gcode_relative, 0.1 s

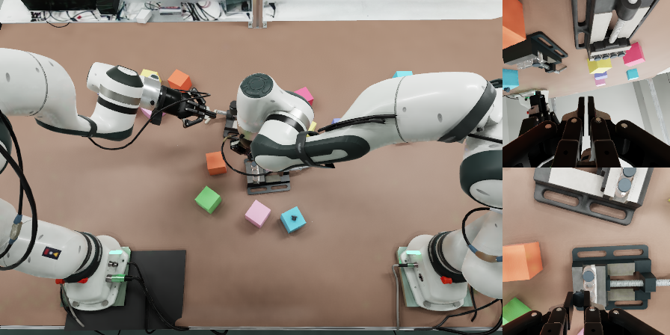R 301 34 143, -2 5 -100, 8 -100 -5, 15. L 424 161 178, -3 -84 -55, 97 -15 19, 6. Camera -85 24 1035, 36 1 -93, 0 -100 -1

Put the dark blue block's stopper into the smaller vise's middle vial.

T1 G91 G1 X-2.7 Y-1.1 Z-14.1 A-0.3 B-0.2 C0.3 S15.5
T2 G91 G1 X0.7 Y-0.7 Z-2.8 A2.6 B-0.3 C-0.3 S2.0
